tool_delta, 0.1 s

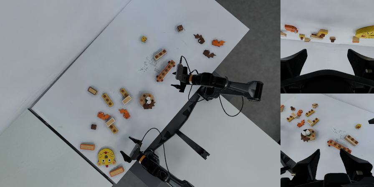R 195 1150 130, -60 79 9, 15 0 99, 62. L -91 1249 -276, -74 46 49, -52 8 -85, 100. Camera 1340, 0 100 4, 100 0 0

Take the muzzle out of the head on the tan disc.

R524479520505490493499
